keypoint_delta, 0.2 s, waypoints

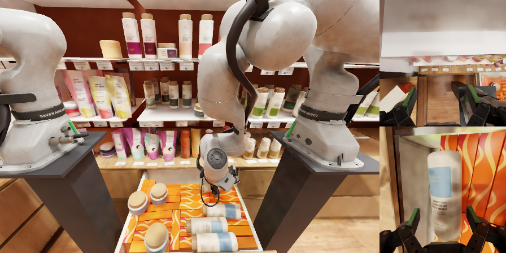R 128 606 497, 10 90 43, 14 42 -90, 87. L -700 -105 547, 0 87 49, 100 -2 4, 91. Camera 851, 1 46 89, 100 -1 0

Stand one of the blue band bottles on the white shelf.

R500515501498503494499497502 L500500500505500500496500500
